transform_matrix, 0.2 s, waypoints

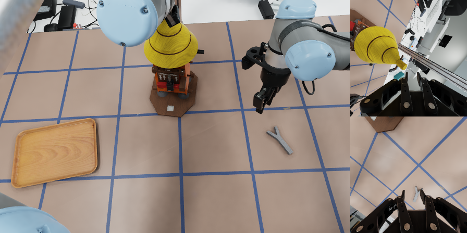R 497 -280 138, -26 0 -97, 66 -73 -18, 48. L 672 7 436, 85 -15 -50, 51 42 75, 30. Camera 166 -19 798, 42 4 -91, -3 -100 -5
right matrix: 0.704 0.660 -0.262 0.497 0.684 -0.730 -0.001 -0.280 -0.192 -0.178 -0.965 0.138; gripper: 0.048
left matrix: -0.097 0.511 0.854 0.672 0.897 0.416 -0.147 0.007 -0.431 0.752 -0.499 0.436; gripper: 0.030

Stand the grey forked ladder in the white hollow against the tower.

right matrix: 0.724 0.624 -0.295 0.483 0.643 -0.765 -0.039 -0.295 -0.250 -0.161 -0.955 0.125
left matrix: -0.098 0.512 0.853 0.672 0.897 0.417 -0.148 0.007 -0.432 0.751 -0.500 0.436
